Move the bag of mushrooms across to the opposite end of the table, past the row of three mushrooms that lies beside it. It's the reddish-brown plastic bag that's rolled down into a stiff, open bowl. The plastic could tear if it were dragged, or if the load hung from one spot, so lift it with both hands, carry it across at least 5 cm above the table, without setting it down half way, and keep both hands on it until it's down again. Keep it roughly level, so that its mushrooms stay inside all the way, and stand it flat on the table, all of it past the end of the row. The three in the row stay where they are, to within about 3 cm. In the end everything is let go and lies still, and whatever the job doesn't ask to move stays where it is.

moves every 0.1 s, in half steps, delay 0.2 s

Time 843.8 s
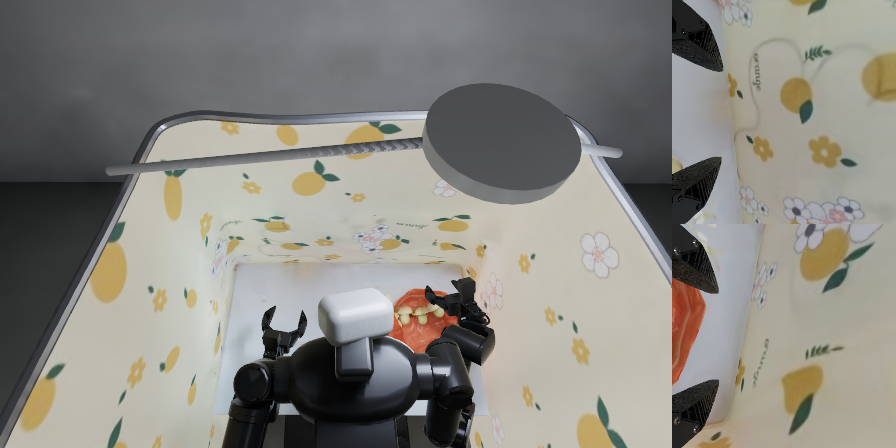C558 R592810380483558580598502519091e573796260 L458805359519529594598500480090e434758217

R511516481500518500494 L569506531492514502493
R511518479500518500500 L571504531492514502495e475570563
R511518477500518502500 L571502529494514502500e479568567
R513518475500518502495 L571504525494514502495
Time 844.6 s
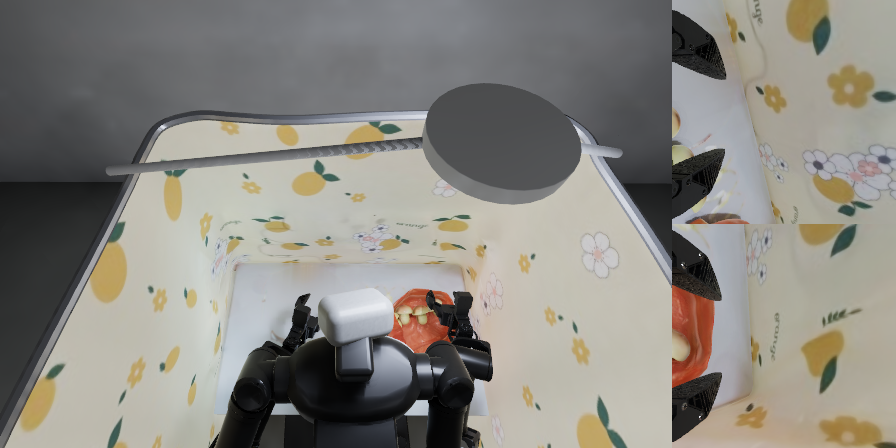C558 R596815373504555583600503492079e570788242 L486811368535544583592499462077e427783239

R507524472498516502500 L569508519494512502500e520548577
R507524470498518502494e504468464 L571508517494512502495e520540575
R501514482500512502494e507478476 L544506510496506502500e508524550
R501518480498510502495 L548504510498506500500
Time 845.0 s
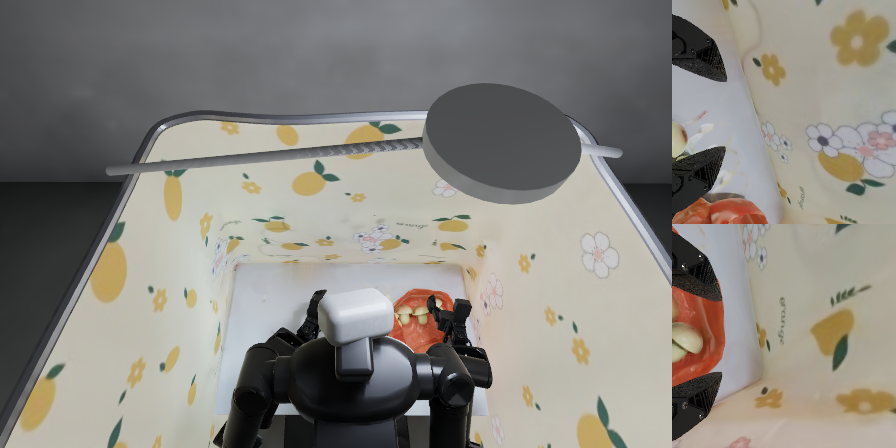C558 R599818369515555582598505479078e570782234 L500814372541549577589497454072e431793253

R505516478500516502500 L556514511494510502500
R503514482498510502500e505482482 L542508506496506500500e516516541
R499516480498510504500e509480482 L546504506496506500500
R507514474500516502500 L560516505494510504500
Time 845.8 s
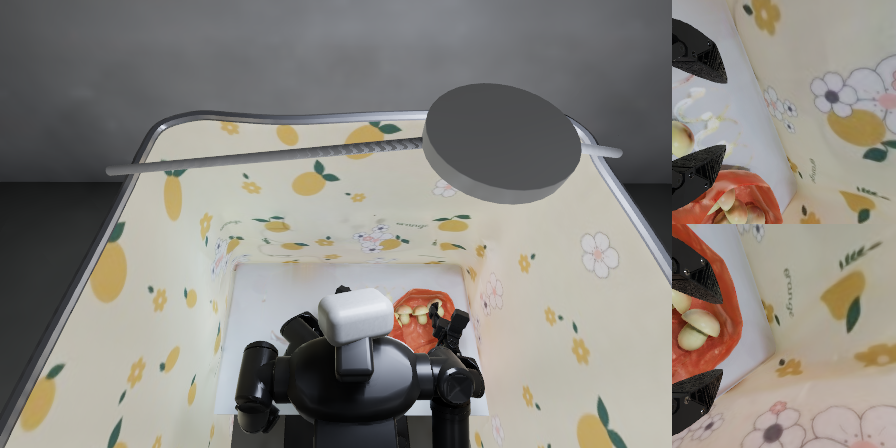C558 R603823360532555577591507458072e569774227 L521820374547556568584495445069e442801273

R504524464498518504494 L570514501496510502495
R508518466500520502500e503482486 L570518497494508502500
R506524464498520502500e509482488 L570518495494508502500
R502522466498518502500 L568516495496506504495e530498543
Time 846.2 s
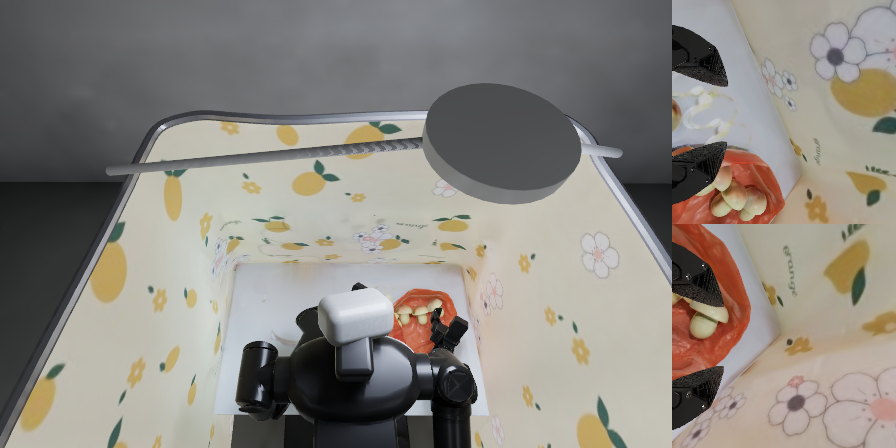C558 R605826354542555572583508445066e568770223 L535823374551559562580494441062e449802281

R502520468498516502500 L562514493496506504500e522498543
R501514476498510502500e520488493 L542510496498506502500
R503512480498508502494e534488496 L534508498498504500495
R501510482498508502494 L532508496
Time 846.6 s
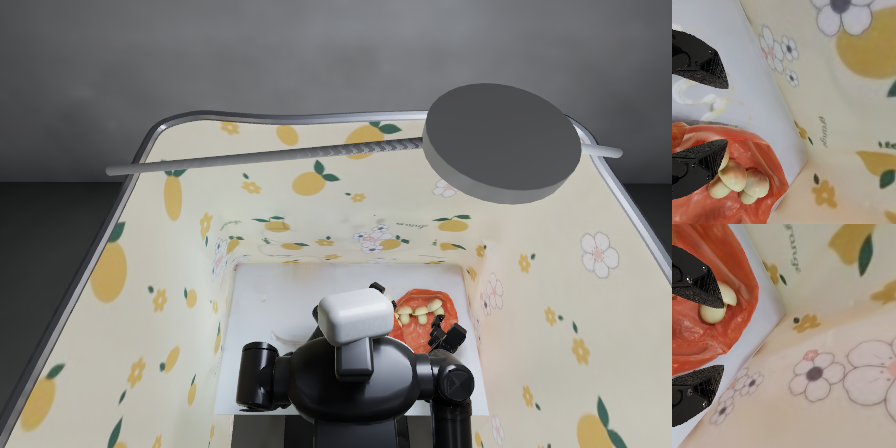C558 R606830348551556566575508435064e567767222 L548827373552563558578493437057e455802288

R499510484500508502495 L532506494498502500500e503496528
R501508486500508502500e530492499 L526506495e496496534
R503508486498506500500e548492500 L514508503500502504500
R498508492 L514506497
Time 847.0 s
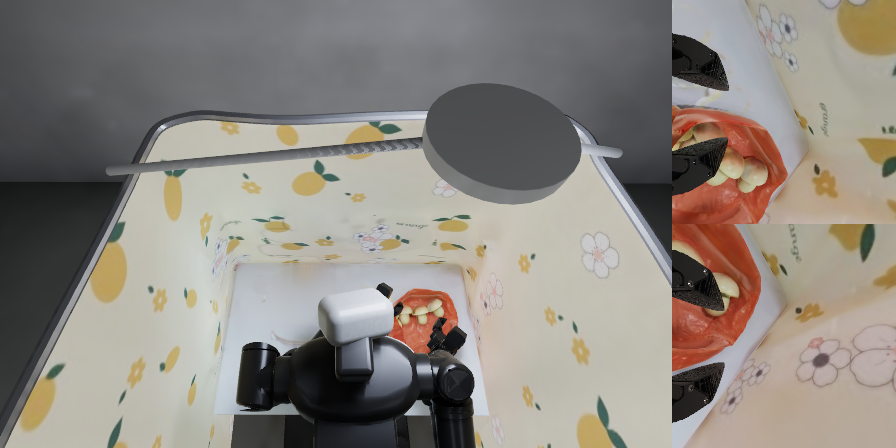C558 R607831344554556562571509430059e571766221 L554828371553563556577492436053e457801292

R496508492500502502500 L514502497
R498504492e538494506 L512502497e487496527
R500504492500504500500e552494509 L510502500500502500500e482496533
R498506494 L506506502
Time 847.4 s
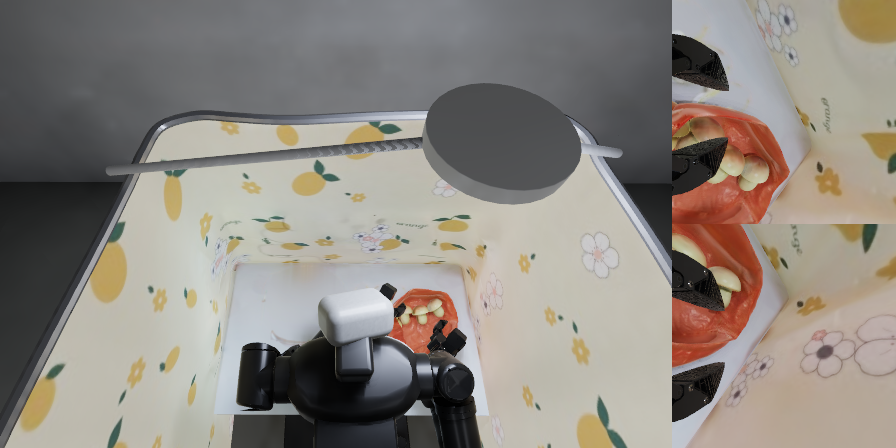C558 R608832343556556561569509428058e576765221 L557829371553564555576492436053e458801295

R494508496498502502500 L508504498
R498502498e526498507 L508502498
Re528498507 L504500502e493498516
Le493498514
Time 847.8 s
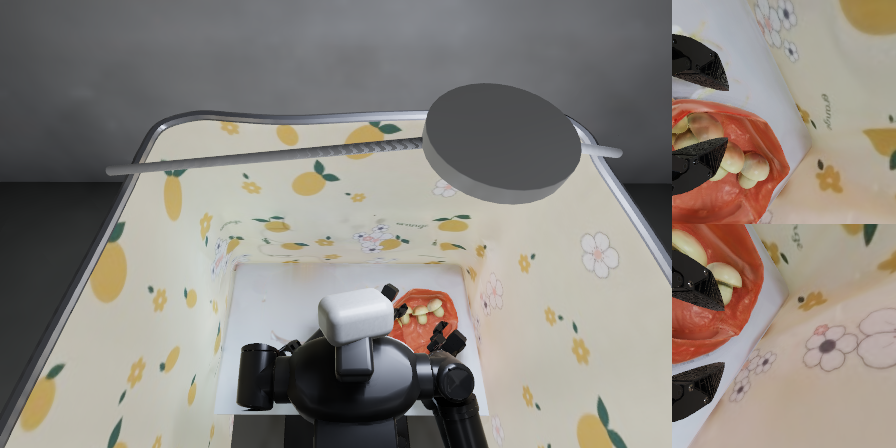C558 R608832341557557559567509427058e582764222 L559830371553565555576493435053e456800298

L496502502
hold
hold
hold
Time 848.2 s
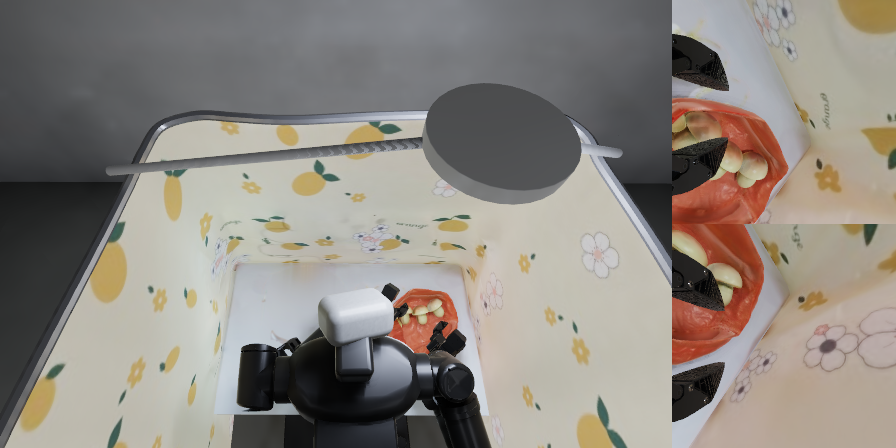C558 R608833341557557559567509427058e585764223 L559829371554564555576492435053e456800300

hold
hold
hold
hold
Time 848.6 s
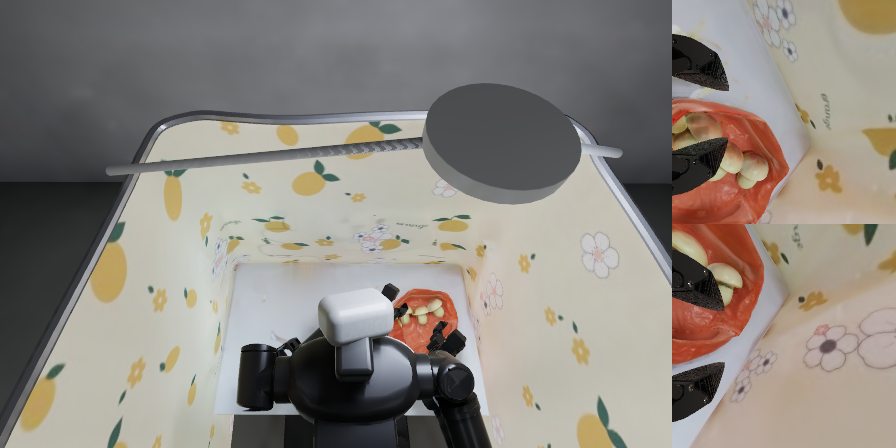C558 R608833341557557559568509427058e585764223 L559830371553564555576493435053e456800300

R502526504 L504514504
R504550506 L506530508
R504552506e517524523 L502534508
R504542506e527520523 L502530506e481494525
R504542510 L504526506e480494531
R504544508 L500530510
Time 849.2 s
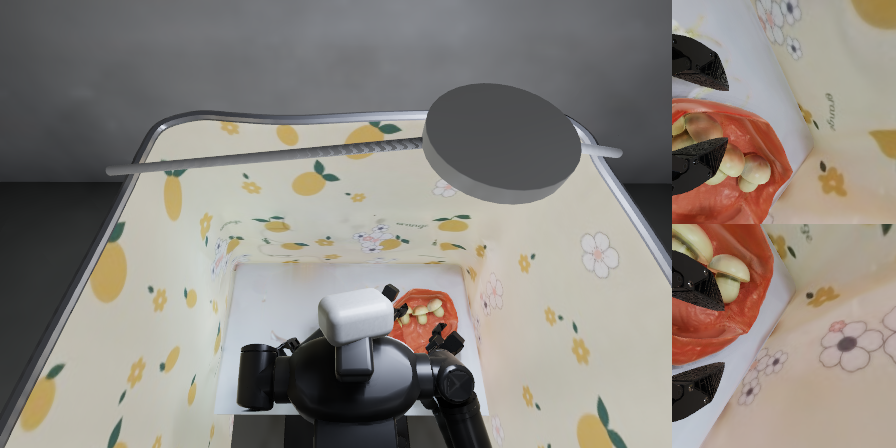C558 R609841342557557559567509426058e586768226 L560834372554564554576492435053e455800301

R504528506 L502520504
R502524504e515510515 L504518504
R504524506e519510517 L504516506e491494522
R502524504 L504516504e489492525
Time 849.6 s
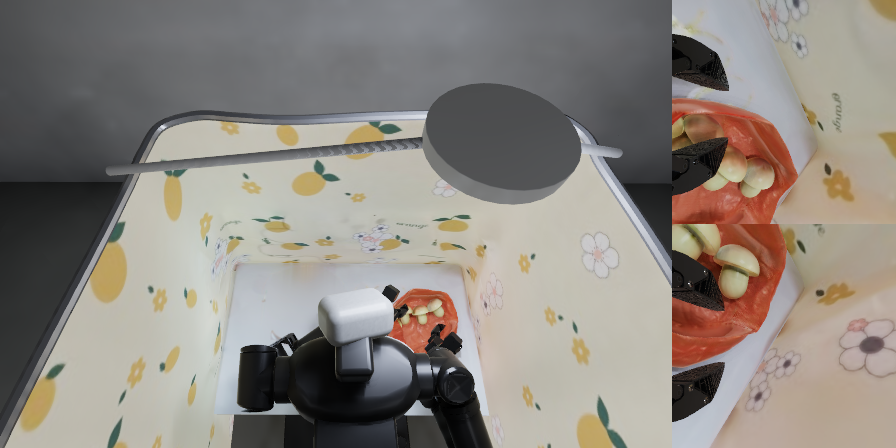C558 R610848343557557559567509427058e588771229 L561838373554564555576492435053e452799305

R502518504 L500518506
R502514504 L502518504
R500512504 L502516504
R500510502e514504509 L502512504
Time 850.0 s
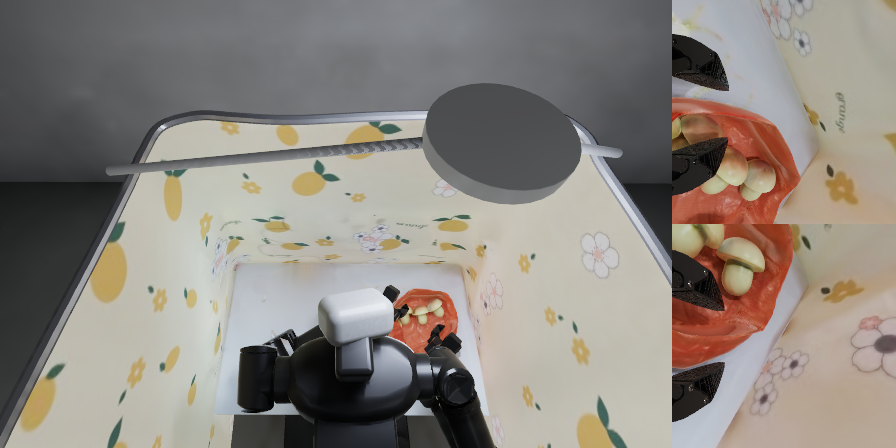C558 R610852344557557559568509427058e590773232 L562841374554564555576492435053e451798308

R500510502502500502478e515502511 L504510502500500500483e493492522
R500510504500500502478 L506508502500500500483e491490526
R500510504500500500483 L500512506500500502487
R500506504500500500493 L500510504500500500495
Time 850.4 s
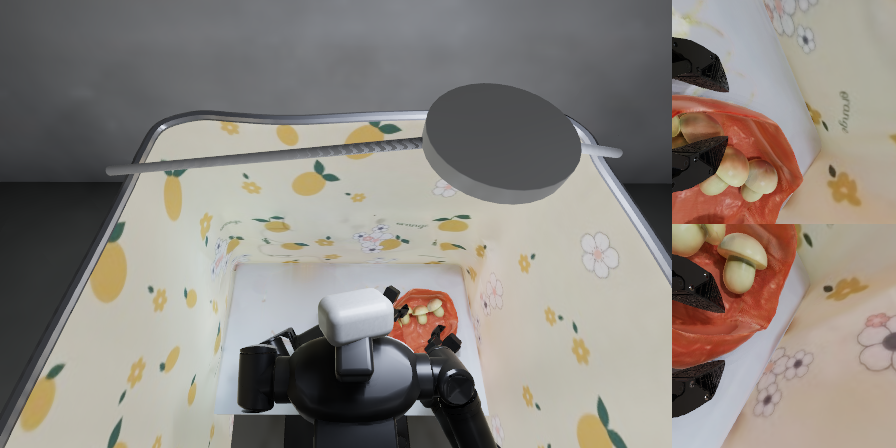C558 R611854344557557559567510426048e591774233 L563843374554564554576491435045e451797309

R500504500500500500461 L500506502500500500462
R498502500500500500462 L500504500500500502463
R498500500500500500472 L500502502500500502472e493494516
R498500502502500500491e508498502 L500500502500500500492e493494516
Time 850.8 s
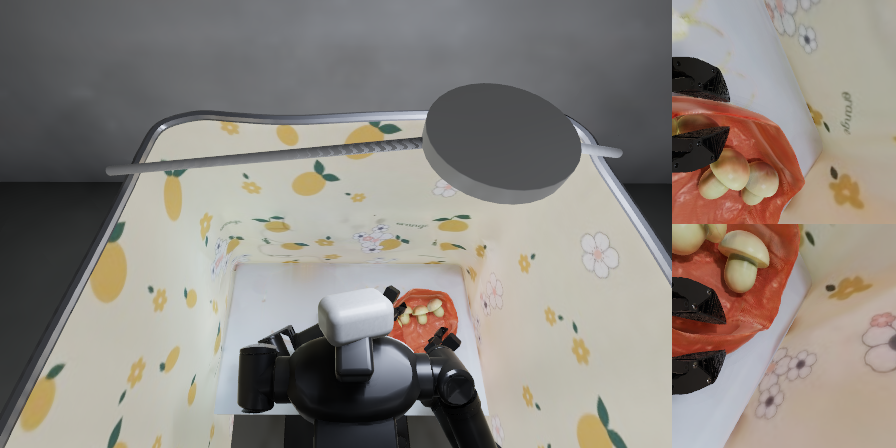C558 R611855345557557559567509426018e591775234 L563845375554564554576492435018e450797311

Re508498502
hold
hold
hold
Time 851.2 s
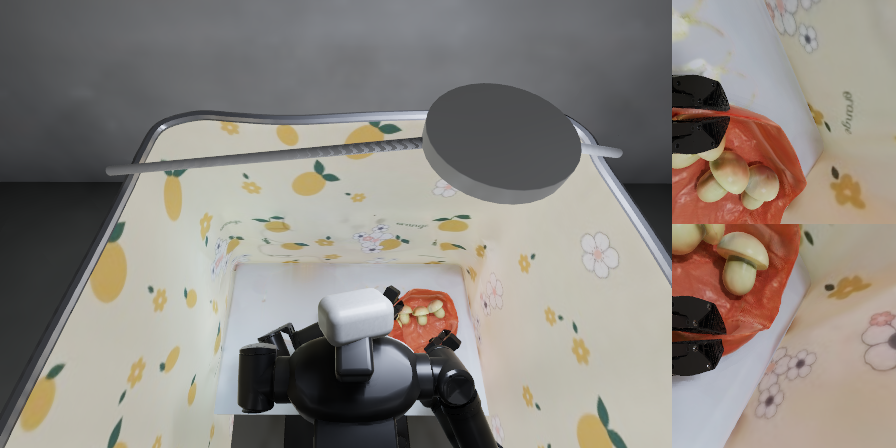C558 R611855345557557559567510426003e592775234 L563845374554565554575492435003e449796313

R498488500 L500488502
R498474500 L500474502
R500450502 L502450502
R500434502 L504432502
R502424502 L504422504e501486528
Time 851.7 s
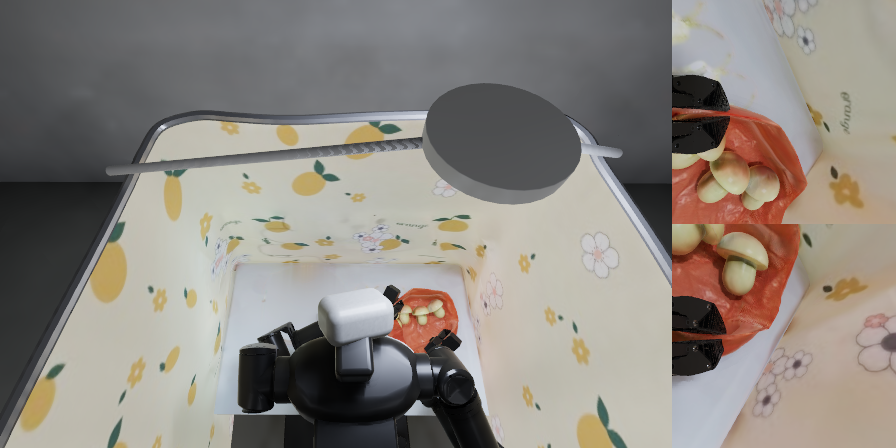C558 R611852344557557559567509426002e593773233 L562842374553565554576492435003e450796313

R502422502 L504418504e502484534
R500434502 L504430504
R500444502e505476484 L504440504
R500470500e497486488 L504466504
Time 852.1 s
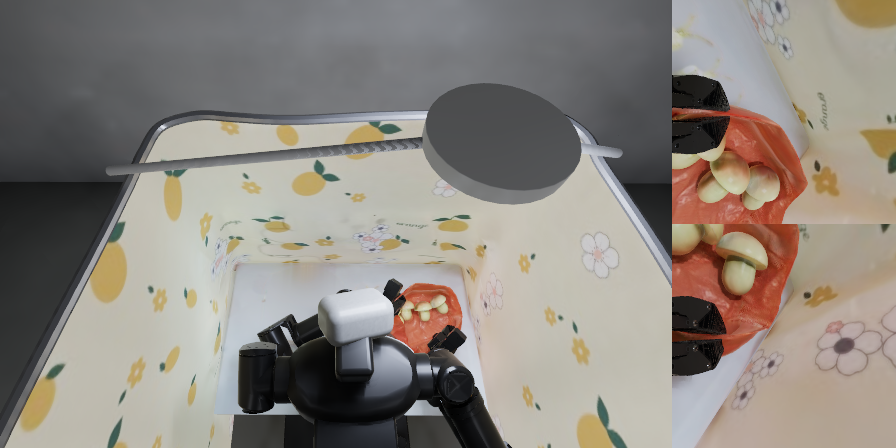C558 R611838345557557559567509426002e597767231 L562828374553565554576492435003e450794317

R502488500 L506484504e497494512
L502496502e496494510
hold
hold
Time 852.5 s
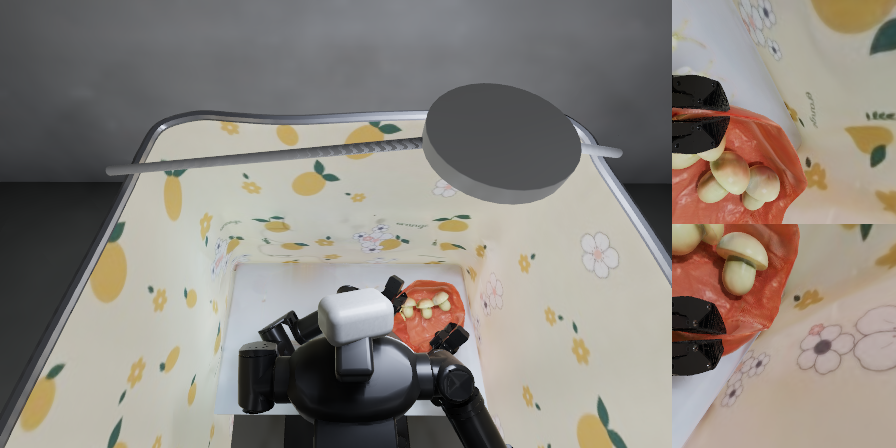C558 R611833345557557559567509426002e598764229 L563823374554565554575492435003e451793319

hold
hold
hold
hold
hold
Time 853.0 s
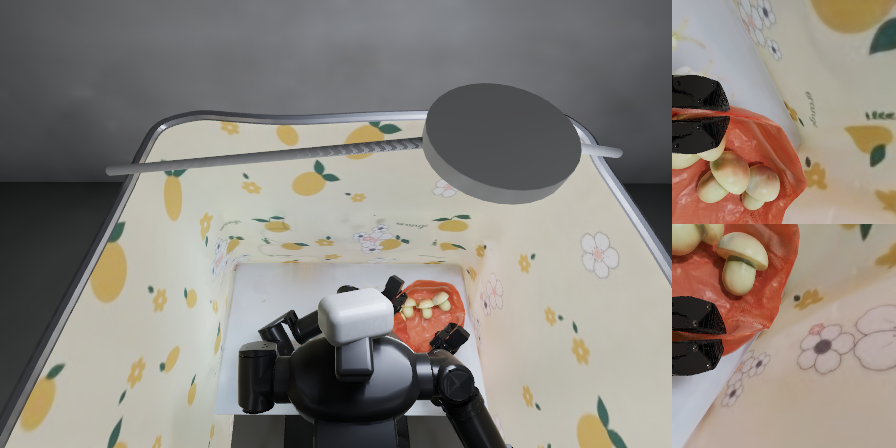C558 R611833345557557559567510426002e598764229 L563823374554565554575492435003e451793320

R483498511498494500498 L482494503500494500497
R471494523498488500498 L462490506500490500497
R456488536500484500498 L443488509500484500497
R448488542500482502498 L431486509500480500497
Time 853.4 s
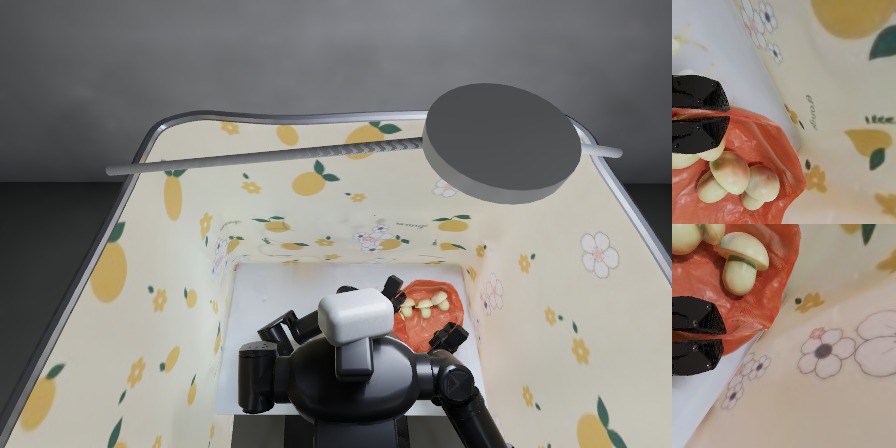C558 R609832346555557560569509428002e599765230 L560822375552565555577492437003e450793319

R444488545502480500498 L428488509500480498497e451502486
R442488547502478500498 L426490508500480498497e447500487
R442492545500478500498 L426492506502480502497
R440492545500480500498e499528524 L428494507502480500497
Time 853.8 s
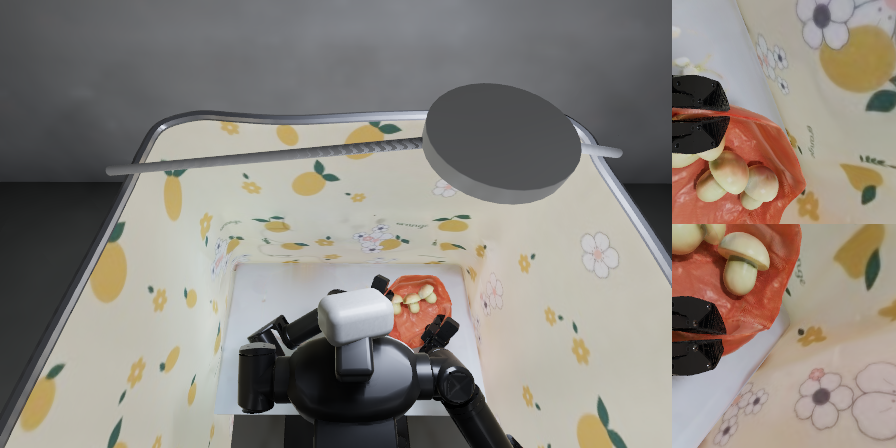C558 R599830354547557567578509438002e602768234 L547820376545565562585491447003e442795315

R438494543500480500498e491532526 L426498504500480500497
R438496541502480502498 L426498504500480500497
R436496541502480502498 L428498503500480500497
R436498541500480500498 L426500500500478500497
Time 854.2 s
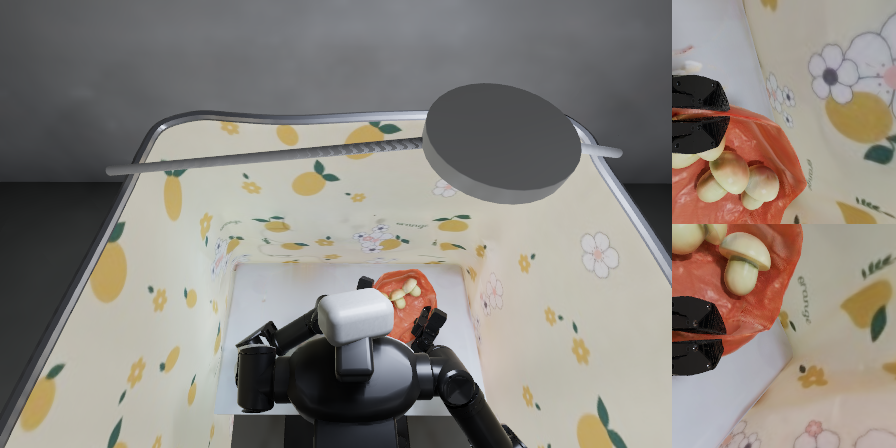C558 R587830362536558573586509450002e603773240 L532819377536565567591492460003e434795309

R436498541500480500498 L428500501500480500497
R434498539502482500498 L430500499500480500497e478506449
R432498537502482500498e484534533 L428500499500480502497e483508443
R432500535500480502498 L430502495500480500497
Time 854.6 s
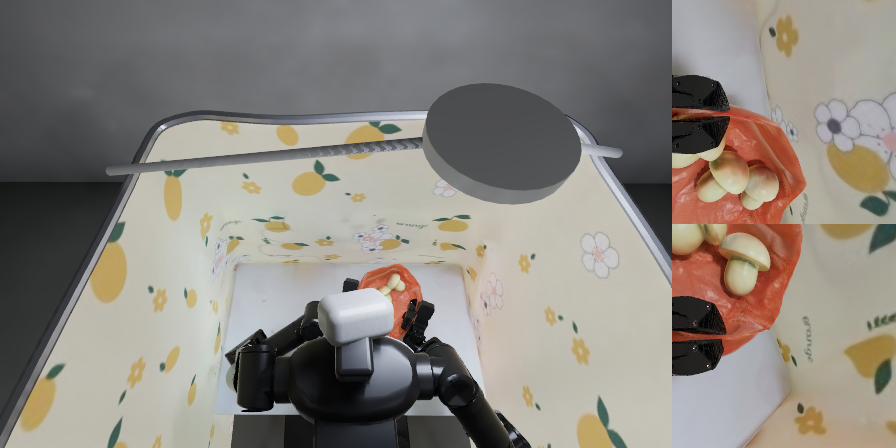C558 R574829370526558578592509462002e603778247 L518818377526565572596492473003e427796302

R432498535500480502498 L430500495500480500497
R430498533500482502498 L428502493500480502497
R432498531502482500498 L432500495500482500497
R430498531502482500498 L432500493500482500497e487498443
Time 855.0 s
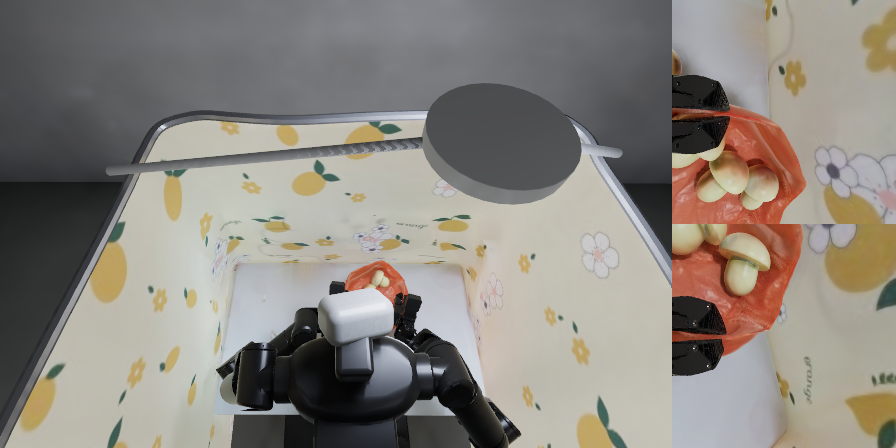C558 R561830377515558580596510475002e601784254 L504818375516565575599492487003e422796292

R429498529500482500498e470530535 L430500491500482502497e493500438
R431498529500482502498e466530534 L432502491500480500497
R429498527500484502498 L434500491500480500497
R427498524500482500498 L432500489500482502497
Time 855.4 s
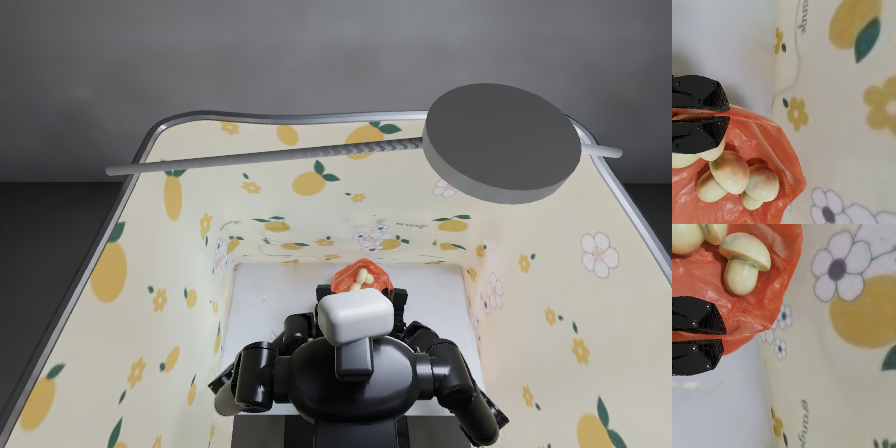C558 R547830382504558581599509488002e597790262 L491818374506565576600492499003e418795283

R427496522500482500498 L432500489500482502497e493490446
R427498520500482502498 L435500487500482502497e499490440
R425498520500484502498 L433500487500482500497
R427498518500484500498e464518534 L435500487500482500497
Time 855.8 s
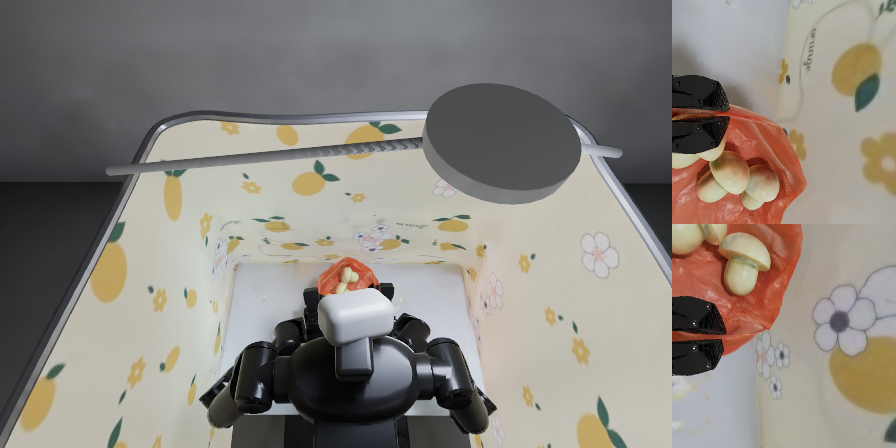C558 R533830386494558581600510501002e593794270 L478818371496565576599492511003e415792274

R425498516502484500498 L435500485500482502497e494484450
R425498514500484502498 L435500483500482502497e501484444
R425498512500484500498 L437500483500482500497
R425496512500484500498 L437500483500484500497
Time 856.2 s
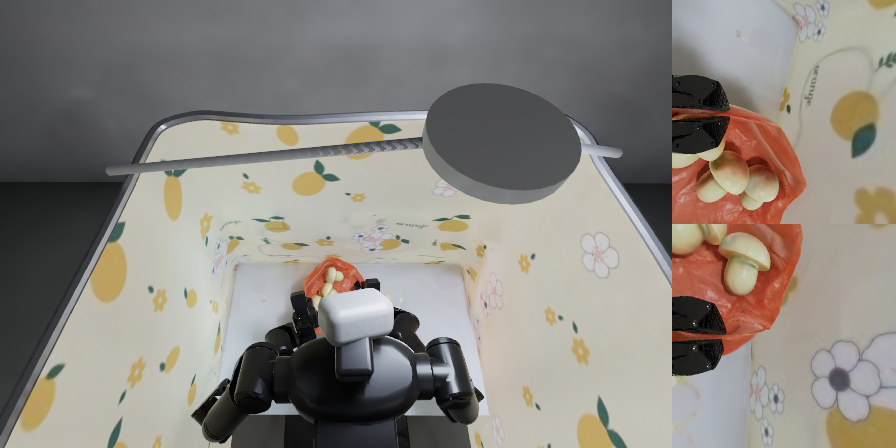C558 R518830390485558580599510512002e587797277 L466818368487565575597492523003e413789264

R423498510500482500498 L437500481500484502497
R425498510500484500498 L437500481500484502497e502478450
R424498508500484500498 L437500481500484502497e509478446
R424498506500484502498 L437500479500484500497
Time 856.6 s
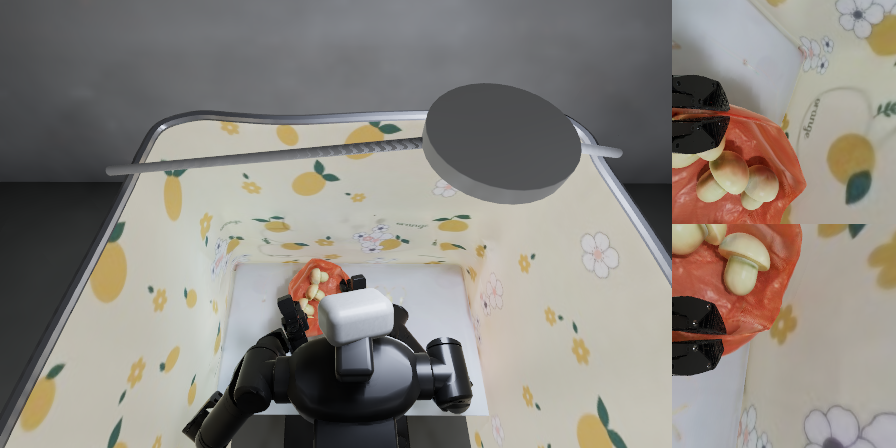C558 R503830392476558577597510523002e581799285 L454818364479565573594492534003e411784256

R426496504502484500498 L439500479500484500497
R424498502502484500498e480498549 L439500477500484502497
R422498500500486500498e478496551 L439500475500484502497
R424496500500486500498 L439500477500486502497e506470456
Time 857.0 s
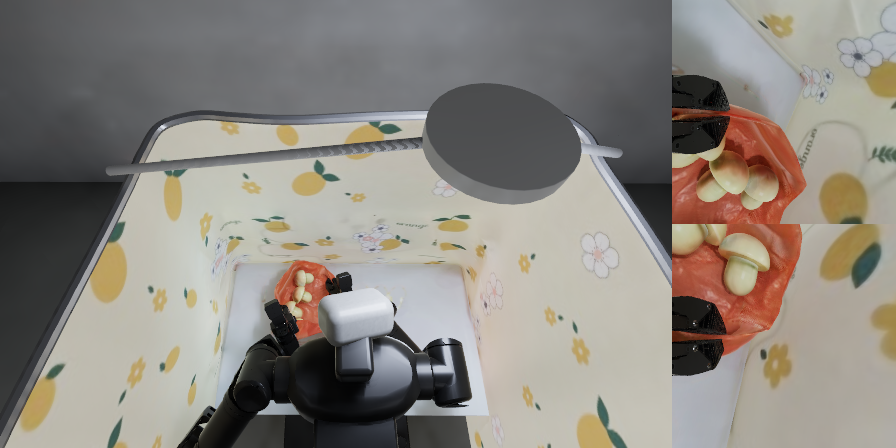C558 R489830393467558574594510534002e575800293 L443818360472566570589492544003e411779246

R424496498500486500498 L439498477500486502497e510470456
R422498496500484500498 L439500473500484502497
R424498496500484500498e474490545 L441500473500484502497
R426504494500486500498e476488545 L443506473500486502497
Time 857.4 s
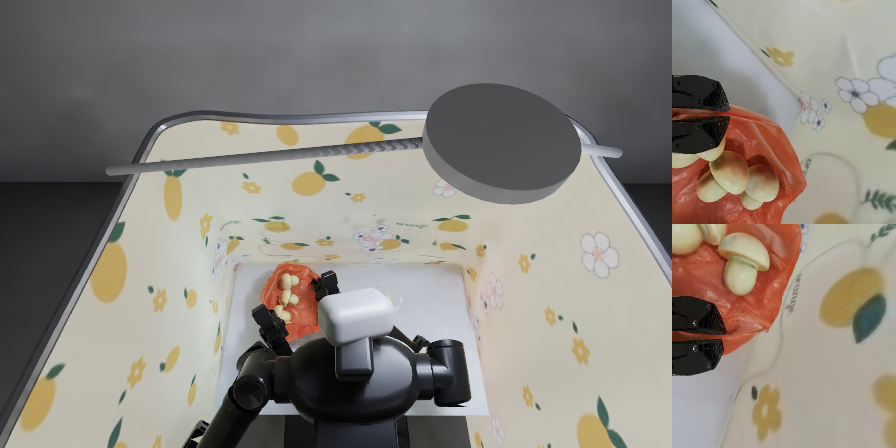C558 R474830392460558571590510543002e570799301 L431819355464566567584492553003e411773239

R428510495502486500498 L443512475500486502497
R434526491500488500498 L447528473500488502497
R440536491500490500498 L453540476500488500497
R456554492500492498498e487492523 L465556480498492500497
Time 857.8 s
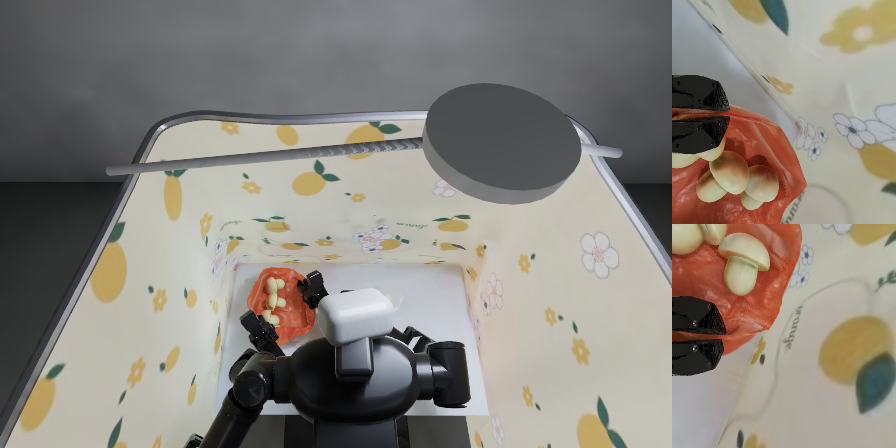C558 R459832391453558567585510551002e564797308 L421820350458565563579492561003e412767232

R470562495500494498498e493492522 L475564487498494502497
R486540495 L486544491
R496538498 L494540496
R496538504 L494540502
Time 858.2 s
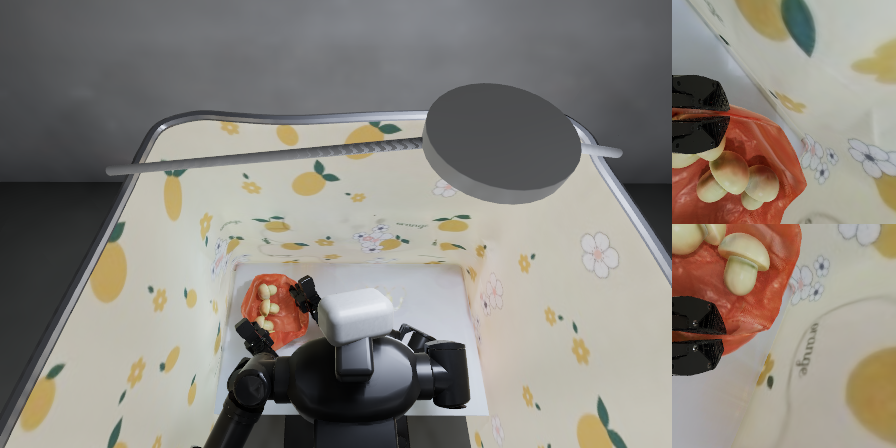C558 R452842390450558564583510555002e561796311 L415830347455566561576492564003e416766229

R498542498e501496512 L496542496
R500534498e503494514 L496534498
R500526502 L498528500
R500524502 L498524500
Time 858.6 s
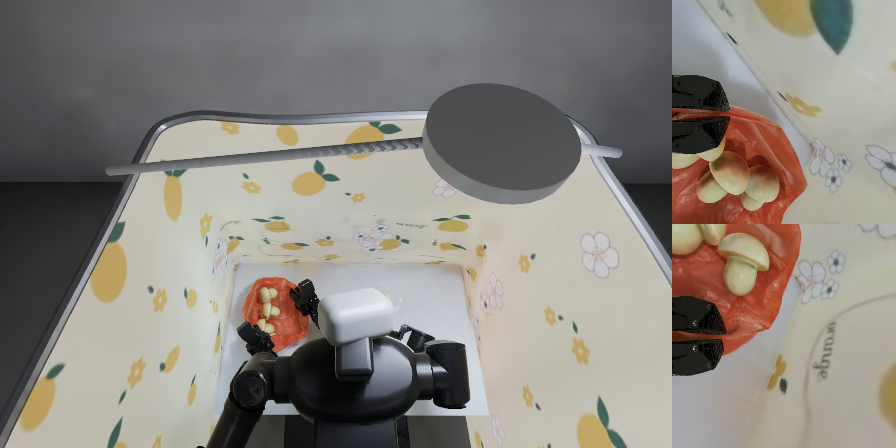C558 R451849390450558564583511555002e561796312 L415838347455565560576493565003e418769230

R500518502 L498520500
R500514502 L498516500
R500510500e503494516 L496512500
R500510500e505492518 L496510500
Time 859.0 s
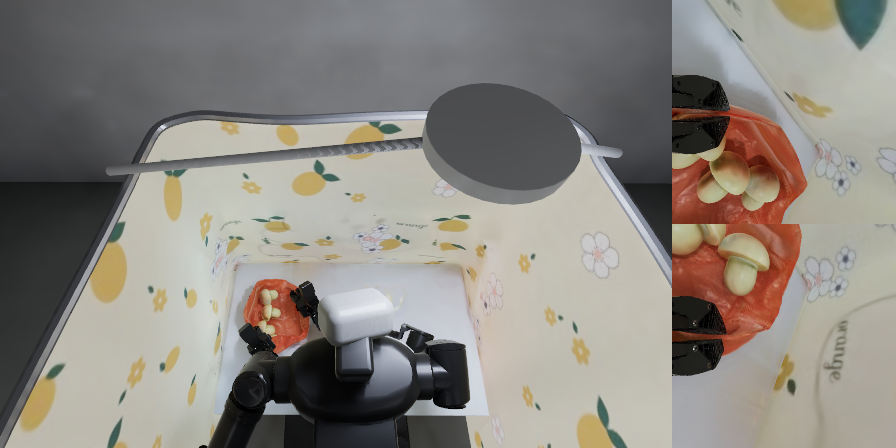C558 R451853390450558564582510556002e560796313 L415842347455565560576493565003e419770230

R500508502 L496510502
R500510502 L498510502
R500510502 L498510502
R500506502 L496506500
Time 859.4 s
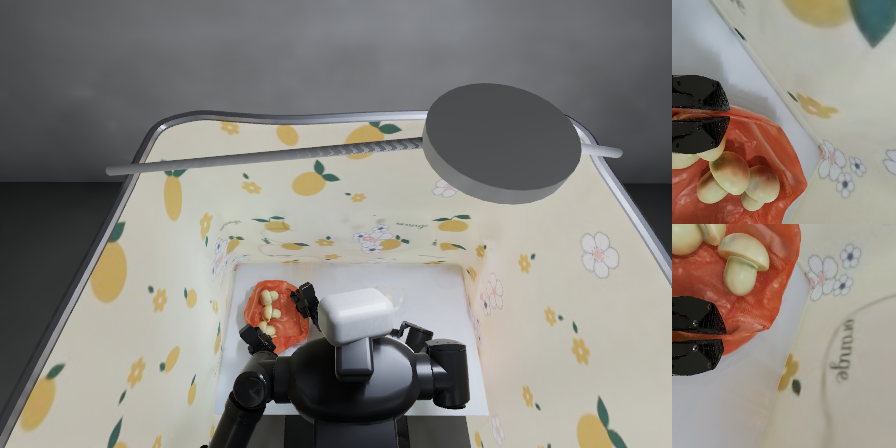C558 R451856390450558564583510555002e561795315 L415845347455566560576493565003e420771231

R500504500 L496506498
R500504500 L498506498
R500504500 L498506498
R500504500 L498506498
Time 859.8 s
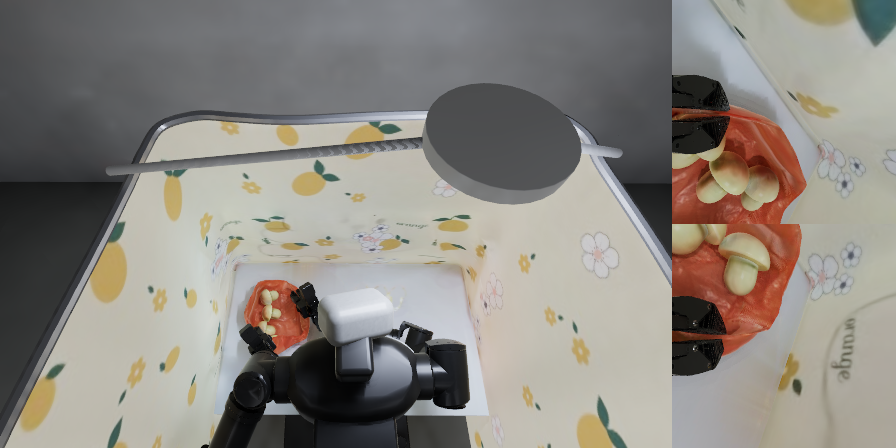C558 R451856390450558564583510555002e561795315 L415845347454565561576492565003e420772231

L498506496
R500504498 L498506496
R500504498 L498506496
R500504498500500500540 L498506496500500500540
R500504498500500500540 L498504496500500500540
R502502500500500500540 L500504496498500500540
R502492506500500500530 L502498498498500500524
R504478504500502500518e511492519 L502486498500500498512
R506464504502502500510e519492521 L504478496500500498505
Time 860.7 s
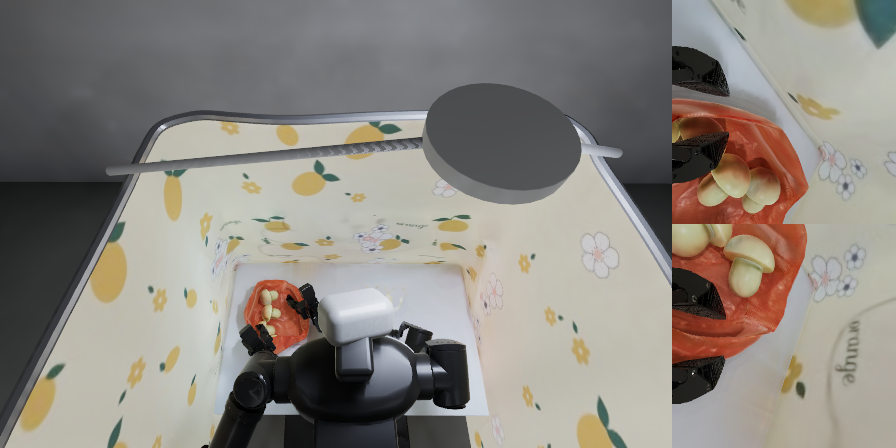C558 R451857389449558564582510556043e561795315 L414845347454565560576493565044e420771231

R504442500 L506462492
R506426496 L508448490
R506422500 L508446490
R508428502 L506452490
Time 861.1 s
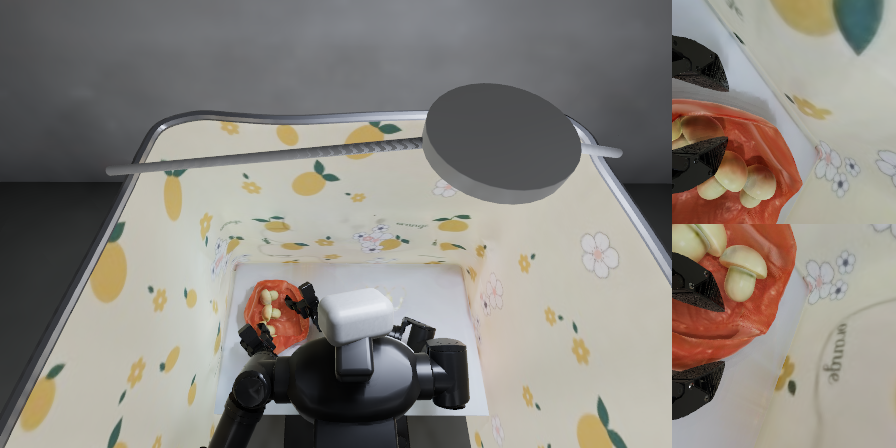C558 R452850387450559563582510556056e564794317 L415840345454566560575493566051e419769229

R508428500 L506448490
R508420500 L508444490
R506426502 L508450492
R506440502 L506460492
